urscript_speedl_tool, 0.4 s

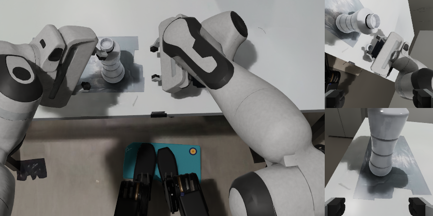R -20 1043 551, -70 71 1, -5 -7 100, 75. L -154 850 428, 74 63 24, 48 -74 47, 78. Camera 1127, 0 93 37, 100 0 0

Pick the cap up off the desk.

speedl(in_tool([-0.044, 0.004, -0.027, 0.19, -0.88, -0.24]), a=5) # right
rq_move(1) # right
speedl(in_tool([0.000, 0.000, 0.000, 0.00, 0.00, 0.00]), a=5) # left
rq_move(0) # left
